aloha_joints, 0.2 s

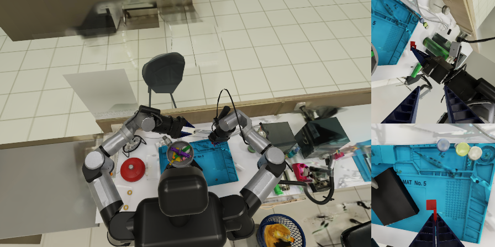R joints -72 -68 56 -85 -97 81 -61, 428 -240 164, 7 23 -97, 8 -97 -22, 4. L joints -94 50 -65 -81 126 52 10, 446 -102 340, 9 -79 -61, 56 -47 68, 39. Camera -83 -35 1323, 50 -3 -86, -11 -99 -2
[-1.636, 0.873, -1.131, -1.405, 2.199, 0.901, 0.178, 0.37, -1.262, -1.187, 0.974, -1.483, -1.694, 1.422, -1.066, 0.03]

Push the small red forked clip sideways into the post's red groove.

[-1.636, 0.873, -1.131, -1.405, 2.199, 0.901, 0.178, 0.37, -1.351, -1.128, 0.926, -1.253, -1.910, 1.541, -1.271, 0.00]
